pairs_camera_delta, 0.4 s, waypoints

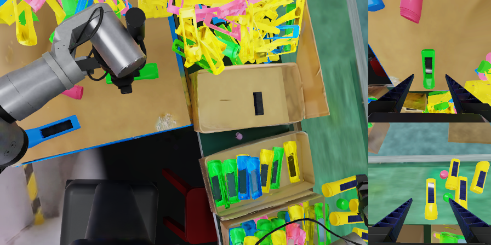R 615 242 933, 41 -12 90, 20 98 4, 98. L -172 -150 759, -20 0 98, -16 -99 -3, 86. Camera 853, 27 -2 -96

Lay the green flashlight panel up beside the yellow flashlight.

R: position x=+0 y=+0 z=+0 rotation rx=+0.0 ry=+0.1 rz=-0.1 grip=+1 | L: position x=-15 y=+5 z=+51 rotation rx=+0.0 ry=+0.0 rz=+0.0 grip=-21
